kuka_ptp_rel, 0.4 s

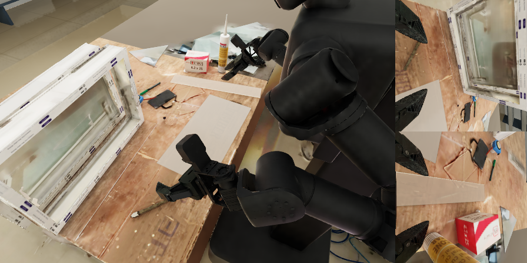R joints 18 -8 -25 -125 13 57 46, 380 -385 48, 67 15 -72, 17 -98 -5, 95. L joints 56 7 49 -160 28 48 -32, 273 335 208, 79 -21 -57, -25 -97 1, 95. Camera 43 618 781, 29 -60 -75, -90 -43 0

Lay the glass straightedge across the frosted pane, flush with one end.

R: PTP_REL {A1 -3.47, A2 0.05, A3 6.92, A4 2.82, A5 3.39, A6 3.04, A7 -5.82}
